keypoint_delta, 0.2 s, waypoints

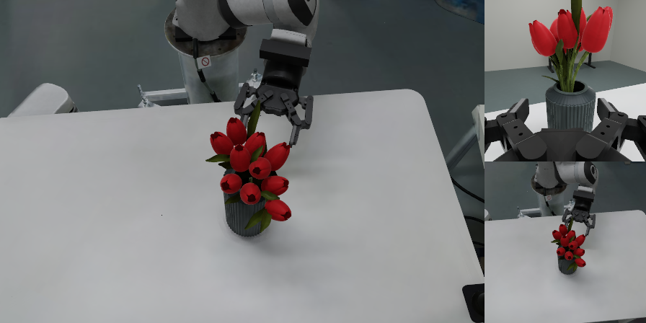R 45 665 404, -25 14 -96, -97 0 25, 85. Camera 873, 0 88 47, 100 0 0

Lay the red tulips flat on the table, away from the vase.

R499499498496499501505499499
